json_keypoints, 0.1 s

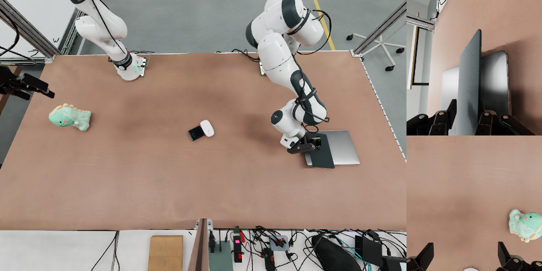R 512 -550 471, -7 6 -100, 3 -100 -6, 90. L 591 640 64, 30 78 -55, 1 -58 -82, 35. Camera 824 28 935, -34 -2 -94, 0 100 -2
{"right": {"points": [520.6, -556.4, 590.9, 510.6, -495.0, 474.6, 513.7, -604.5, 468.2]}, "left": {"points": [555.1, 545.9, 129.5, 591.5, 623.8, 41.3, 590.7, 655.7, 86.5]}}

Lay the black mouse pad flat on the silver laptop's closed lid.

{"left": {"points": [553.7, 525.8, 120.4, 588.5, 598.4, 27.0, 587.3, 633.7, 71.1]}}
